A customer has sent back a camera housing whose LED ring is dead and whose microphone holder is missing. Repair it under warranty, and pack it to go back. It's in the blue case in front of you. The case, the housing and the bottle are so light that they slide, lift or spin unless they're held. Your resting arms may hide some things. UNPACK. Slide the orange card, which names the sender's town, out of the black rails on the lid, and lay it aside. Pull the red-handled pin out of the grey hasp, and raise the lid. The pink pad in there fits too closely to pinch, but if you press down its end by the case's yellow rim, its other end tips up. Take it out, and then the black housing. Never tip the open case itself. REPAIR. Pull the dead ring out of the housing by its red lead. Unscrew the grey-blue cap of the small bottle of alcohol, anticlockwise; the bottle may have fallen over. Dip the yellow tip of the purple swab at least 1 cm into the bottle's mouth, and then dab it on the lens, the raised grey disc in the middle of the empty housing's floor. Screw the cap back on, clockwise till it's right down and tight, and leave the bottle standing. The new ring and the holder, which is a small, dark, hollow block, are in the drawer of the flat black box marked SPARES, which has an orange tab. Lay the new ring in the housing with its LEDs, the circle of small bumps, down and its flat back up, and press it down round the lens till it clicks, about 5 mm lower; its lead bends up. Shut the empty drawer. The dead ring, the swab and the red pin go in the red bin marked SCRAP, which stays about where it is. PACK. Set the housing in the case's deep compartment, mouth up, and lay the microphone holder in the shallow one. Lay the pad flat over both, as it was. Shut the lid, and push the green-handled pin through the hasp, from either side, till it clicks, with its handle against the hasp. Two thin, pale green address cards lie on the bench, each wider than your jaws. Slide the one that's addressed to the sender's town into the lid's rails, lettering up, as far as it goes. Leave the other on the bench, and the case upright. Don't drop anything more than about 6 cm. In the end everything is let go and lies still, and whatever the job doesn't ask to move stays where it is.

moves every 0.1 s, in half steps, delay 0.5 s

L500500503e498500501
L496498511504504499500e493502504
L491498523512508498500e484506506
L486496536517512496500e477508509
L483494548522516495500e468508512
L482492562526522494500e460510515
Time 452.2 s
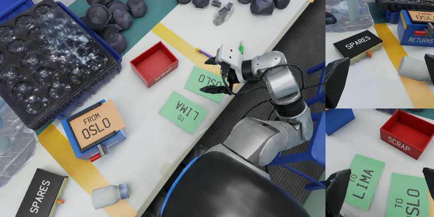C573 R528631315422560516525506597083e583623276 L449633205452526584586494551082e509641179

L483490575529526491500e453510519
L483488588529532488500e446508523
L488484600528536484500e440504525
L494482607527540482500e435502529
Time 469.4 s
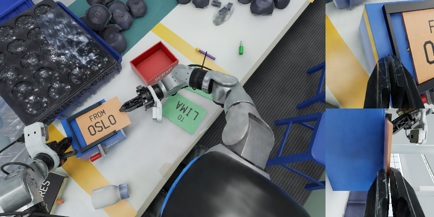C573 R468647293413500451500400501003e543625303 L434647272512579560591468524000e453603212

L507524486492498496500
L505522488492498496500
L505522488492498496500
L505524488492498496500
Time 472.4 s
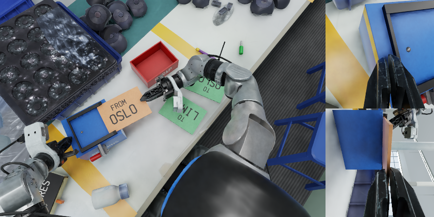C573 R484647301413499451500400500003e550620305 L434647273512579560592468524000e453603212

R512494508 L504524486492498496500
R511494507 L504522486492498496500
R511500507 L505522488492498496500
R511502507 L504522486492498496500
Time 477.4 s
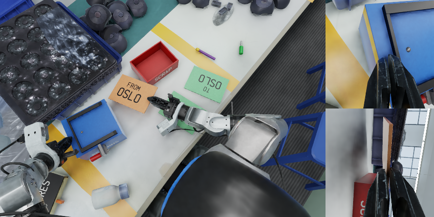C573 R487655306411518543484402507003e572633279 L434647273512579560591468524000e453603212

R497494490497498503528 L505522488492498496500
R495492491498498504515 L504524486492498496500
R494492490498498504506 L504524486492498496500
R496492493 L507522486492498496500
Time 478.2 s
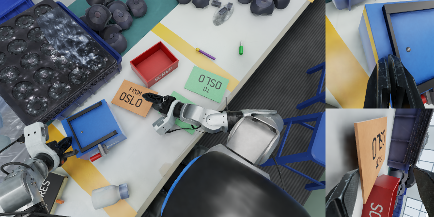C573 R486659307416536540467407515061e570633282 L434647273512579560591467524000e453603212

R522488489 L505522485492498496500
R519484492 L507522486492498496500
R519484494 L504522486492498496500
R517486496 L504524486493498495500
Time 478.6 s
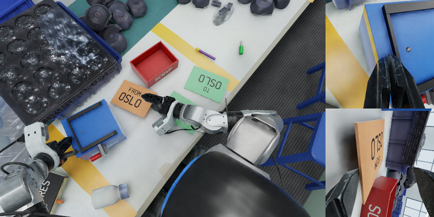C573 R486658306416536540468407515061e571633282 L434647273512579560592468524000e453603212

R513488497 L504524486492498494500
R510480499501500502462 L505522488493498495500
R510472499501500502462 L505524485492498496500
R510466499501500502476 L507522486490498498500
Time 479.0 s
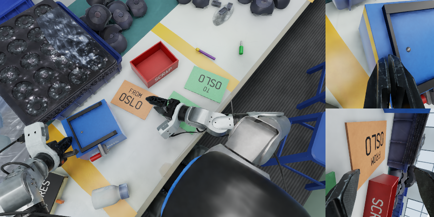C573 R491657303416537539467407516061e574631280 L434647273512579560592468524000e453603212

R512466498500502500495 L504522486492498496500
R510466499 L504524486492498496500
R506476500 L504522486492498496500
R504488502 L505522485492498496500
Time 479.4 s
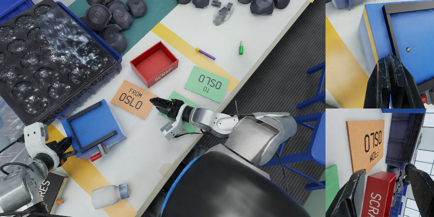C573 R493654302415536539468407515029e577629279 L434647273512579561591467524000e453603212

R503498503 L505524485492498496500
L504522486492498496500
L504522486492498496500
L504524486492498496500
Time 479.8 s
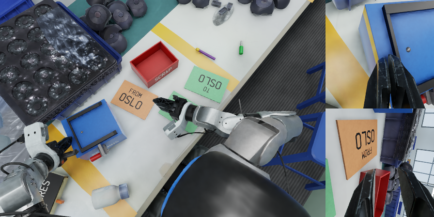C573 R494650301415536539468407515024e579627279 L434647273512579560591467524000e453603212

L504522486492498496500
L504522486492498496500
L507524486492498496500
L507524486492500496500
L504522486492498496500
L504524486492498496500
L504524486492498496500
L504522486492498496500
R495498494502496499500e497500505 L505522485492498496500
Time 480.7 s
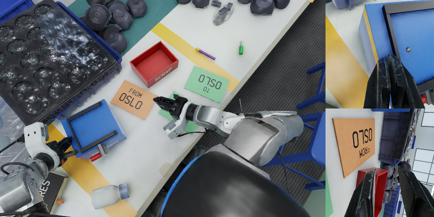C573 R494649302415535540468406515024e579626280 L434647273512579560591467524000e453603212

R479496478502482496500e490500519 L505524485492498496500
R457494455503466495500e476500539 L504522486492498496500
R443494433504450489500e463498555 L504522486492498496500
R444498419509440479500e454492566 L504524486492498496500
R457504416516436473500e449484570 L504522486492498496500
R472508421524436469500e446474569 L504522486492498496500
R488514437530442464500e448466562 L505524485492498496500
R501516455533450464500e452462554 L505522485492498496500
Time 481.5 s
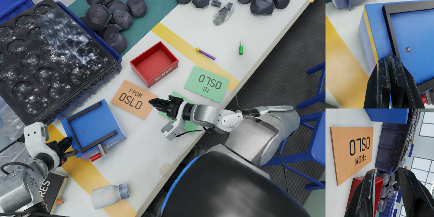C573 R488647297411537527463407505024e575626286 L434647273512579560591467524000e453603212

R509516474532460467500e460462542 L504522486492498496500
R512514487528472474500e471468530 L504524486492498496500
R509510495517482483500e480480517 L504524486492498496500
R505506496508492491500e491490508 L504522486492498496500
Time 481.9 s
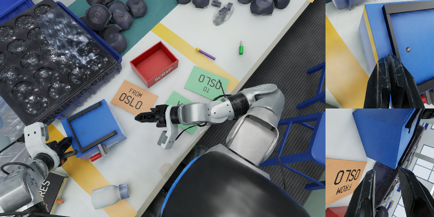C573 R481647284413550500452417473024e566622298 L434647273512579560591467524000e453603212

L505522485492498496500
L505524485492498496500
L504522486492498496500
R496496501 L504522486492498496500
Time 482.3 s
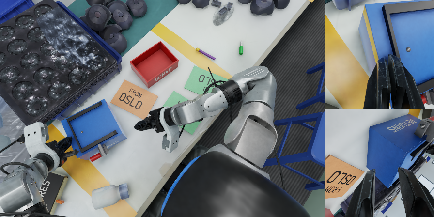C573 R482648282422563494448431450024e560617304 L434647273512579560591468524000e453603212

R497498503 L504524486492498496500
L504522486492498496500
L505522485492498496500
L505522485492498496500
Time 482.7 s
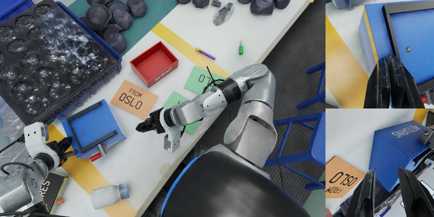C573 R483649281425565494447434447024e559616305 L434647273512579560591468524000e453603212

L504522486492498496500
L504522486492498496500
L504524486490498495500
L505524485492498496500
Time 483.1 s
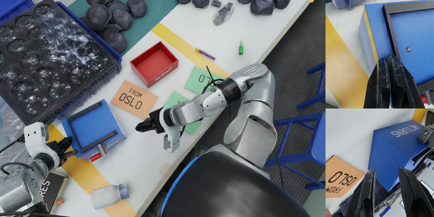C573 R483649281424565494447434447024e559616305 L434647273512579560592468524000e453603212

L505522485492498496500
L504522486492498496500
L504524486492498496500
L504522486492498496500
R499500498e498500501 L505522485492498496500
R494502492499496498500e491504502 L505524485492498496500
R487506482499492498500e480510504 L504522486492498496500
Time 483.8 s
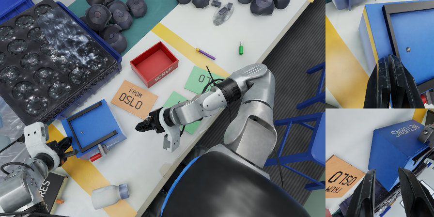C573 R483649281424565494447434447024e559616305 L434647273512579560592468524000e453603212

R481512472499486496500e467518504 L504522486492498496500
R478516461501480492500e454520505 L504524486492498496500
R473518452504474489500e441520505 L504522486492498496500
R471520441505468488500e429516503 L505522485492498496500
R471522432511462485500e419512501 L505524485492498496500
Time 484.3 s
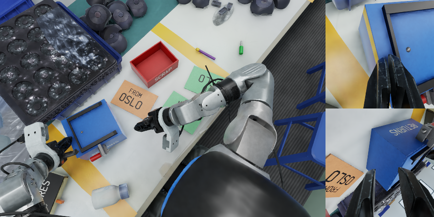C573 R481648280424564493449433447024e556616306 L434647273512579560592468524000e453603212

R476524426518456484500e408504497 L504522486492498496500
R479524423525452484500e400494490 L504522486492498496500
R485526426534448484500e396482483 L504524486492498496500
R490526432544446484500e393472476 L504524486492498496500
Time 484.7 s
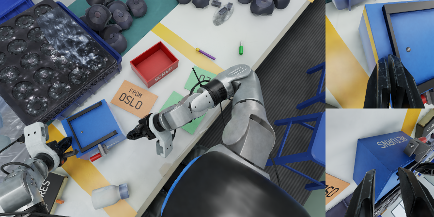C573 R476649274426566484454435440024e548619306 L434647273512579560592468524000e453603212

R493528446554446486500e396460467 L504522486492498496500
R495526457562446489500e398450458 L505522485492498496500
R493524477570450493500e408442450 L507524486492498496500
R491518492576452496500e420438442 L504522486492498496500
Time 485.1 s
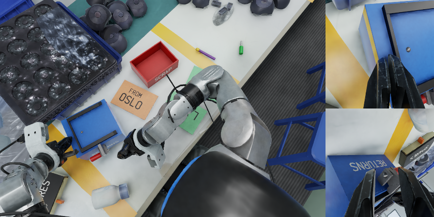C573 R469651260436572473471445422024e531619305 L434647273512579560592468524000e453603212

R485512510579458501500e431436438 L504522486490498495500
R479502525579462506500e444436434 L505524485490498495500
R473492533579468509500e457438434 L505524485492498496500
R470482536576474512500e467444433 L505522488492498496500
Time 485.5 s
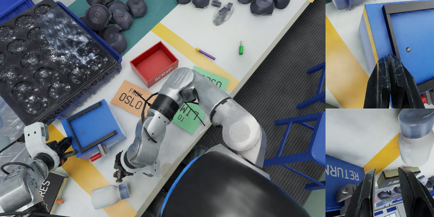C573 R467653248450584481504481402024e510610297 L434647273512579560592468524000e453603212

R467476536568480513500e475452437 L504522486492498496500
R467470536560484515500e486460446 L504524486492498496500
R469470532550488515500e491470455 L507522486492498496500
R475474526539492512500e496478467 L505522485492498496500
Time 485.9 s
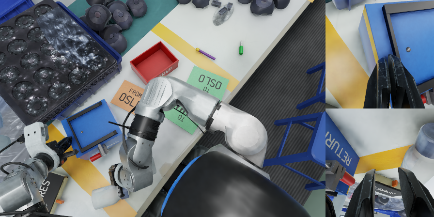C573 R464653249448585508531528409024e499598286 L434647273512579560591467524000e453603212

R483482520526496509500e497486479 L504522486492498496500
R488488513514500507500e499492490 L504524486492498496500
R492492509505502503500 L504524486492498496500
R492494506 L505522485492498496500
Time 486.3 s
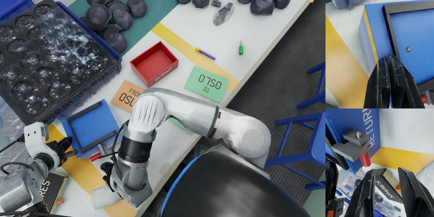C573 R459649253439575528538558428024e495591277 L434647273512579560591468524000e453603212

R494494505 L505522485492498496500
R494494505 L504522486492498496500
R494494505 L504524486492498496500
R495494504 L504524486492498496500
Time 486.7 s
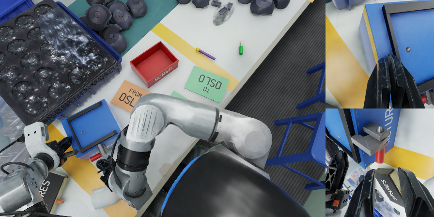C573 R457647255436568535538568437024e494589273 L434647273512579560591468524000e453603212

R495496504 L504522486492498496500
L505522485492498496500
L505522485492498496500
L504522486492498496500
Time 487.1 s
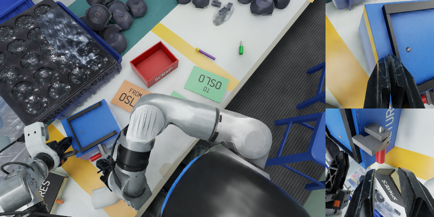C573 R457647255436568535538568437024e494588273 L434647273512579560592468524000e453603212

L504524486493498495500
L504524486493498495500
L507522486492498496500
L505524485492498496500
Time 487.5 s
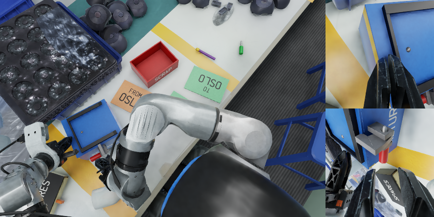C573 R456646256435567536537569438024e494588273 L434647273512579560592468524000e453603212

L504522486492498496500
R491506505 L504522486492498496500
R482512510 L505524485492498496500
R485512507501500502500 L505522485492498496500
R485514507 L504522486492498496500
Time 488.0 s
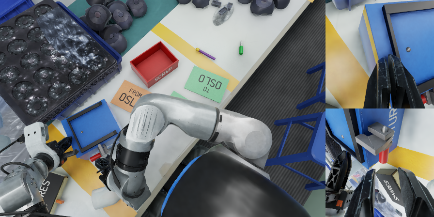C573 R456646256435567536537569438024e494588273 L434647273512579560591468524000e453603212

R485518507 L504524486490498495500
R484520509 L504524486492498496500
R484518509 L505522485492498496500
R485516507 L507522486492498496500
R488514508 L504522486492498496500
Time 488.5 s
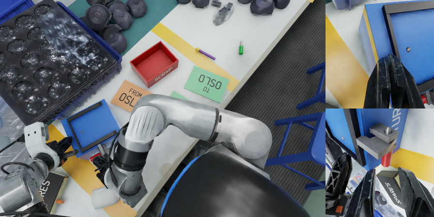C573 R454648257435567537536570438024e494589272 L434647273512579560592468524000e453603212

R490514506 L504522486492498496500
R490514506 L504524486492498496500
R493510504 L505524485492498496500
R494508502 L505522485492498496500
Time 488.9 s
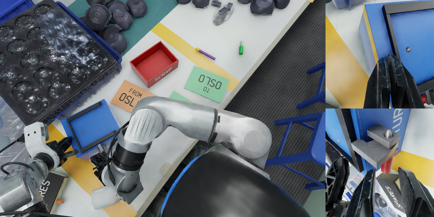C573 R451651259435567537536569438024e494591272 L434647273512579560592468524000e453603212

R496508501 L504522486493498495500
R497506500499500498475 L504522486493498495500
R500504500500500500475 L504524486492498496500
R500504500500500500487 L505524485492498496500
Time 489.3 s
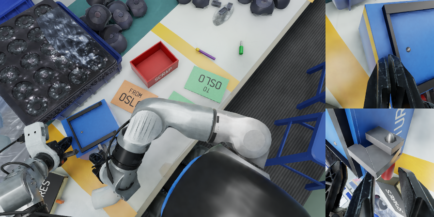C573 R450653260435567537536570438024e494592272 L434647273512579560592468524000e453603212

R500502500500500500487 L505524485492498496500
R500502500500500500487 L504522486492498496500
R497502497 L504522486492498496500
R495502497 L505524485492498496500
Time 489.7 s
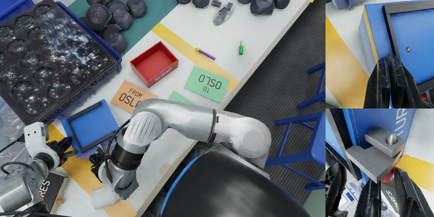C573 R449653260435567537536569438013e494593271 L434647273512579560592468524000e453603212

R492502496 L505524485492498496500
R489502493 L504522486492498496500
R489502493 L504522486492498496500
R488500495 L505524485492498496500
R490500495 L505524485492498496500
R490500495 L504522486493498495500
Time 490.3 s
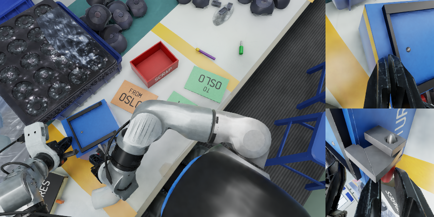C573 R449653260435566538536570438013e494593271 L434647273512579560592468524000e453603212

R489500493 L504522486493498495500
R489500493 L504524486492498496500
R490502495 L505524485490498495500
R495502497 L505524485490498495500
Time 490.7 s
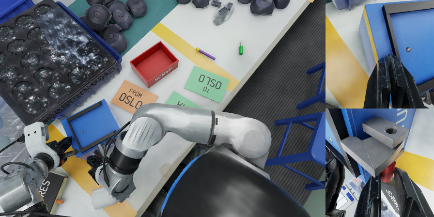C573 R447653259436566538536570438013e493593269 L434647273512579560592468524000e453603212

R496500498 L505524485492498496500
L505522485492498496500
L504522486492498496500
L504522486492498496500
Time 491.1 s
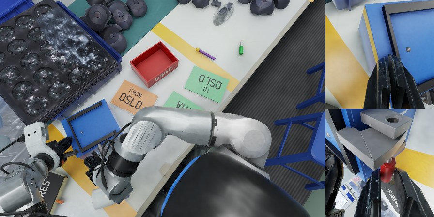C573 R445653258435566538536570438014e493594268 L434647273512579560592468524000e453603212

L504522486492498496500
L505522485492498496500
L505524485492498496500
L504522486492498496500
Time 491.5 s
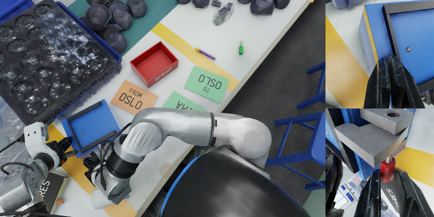C573 R445653258436567537536570438014e493594267 L434647273512579560591467524000e453603212

L504522486492498496500
L505524485492498496500
L505524485492498496500
L504522486492498496500
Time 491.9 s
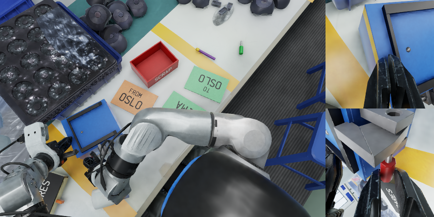C573 R445653258435567537536570438014e493594266 L434647273512579560592468524000e453603212

R489500493 L504522486492498496500
R480500488 L504522486492498496500
R473500486 L505524485492498496500
R476496494 L505524485492498496500
R489484496 L505512488492498496530
R501476492 L504502489490498495530
R510474484 L498496488490496498521
R514474480 L504482499
R516476479 L502468509
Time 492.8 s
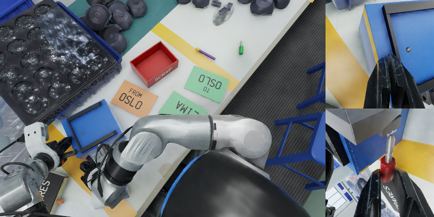C573 R441654254436568536537568437014e493594263 L434647273512579560592468524000e453603212

R514474480 L501464510
R514474480 L499464508
R514474480 L499466508
R512484487 L500476506
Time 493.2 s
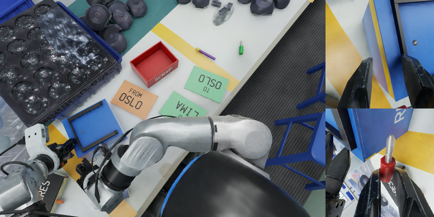C573 R442651252435567537536569438014e494593261 L434647270512582555591468528029e453602213

R508492494 L500486503
R506498498 L498492501
R503496500 L498490501
L498490504
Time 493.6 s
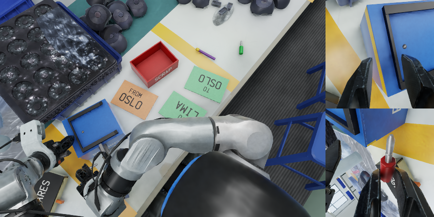C573 R443647249435566537536570438014e494591260 L434643271513582556591467527030e453599214

L498490504
L497492503
L498496501
hold
